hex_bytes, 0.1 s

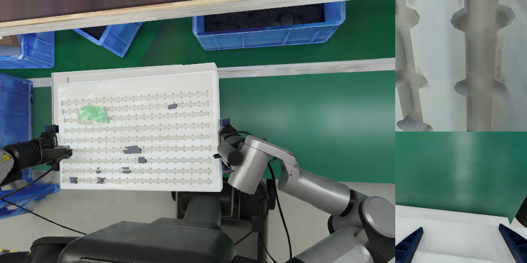R -108 839 -39, -33 93 13, 3 15 -99, 102. L -684 833 -55, 16 97 16, 3 16 -99, 102. Camera 995, -22 98 -1, 98 22 0

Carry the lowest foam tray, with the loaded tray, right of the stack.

84B8007E480080080000084F7FB810800800800000
